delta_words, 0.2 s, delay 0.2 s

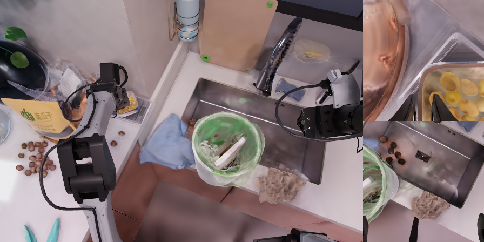R 325 527 265, -4 89 45, 99 -2 12, 98. L -272 779 468, -25 89 39, 92 9 38, 17. Camera 842, -2 89 45, 100 2 0

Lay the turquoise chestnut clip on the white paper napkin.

R right 0 open 1 L right 1 up 23 near 6 tipnear 2 open 1
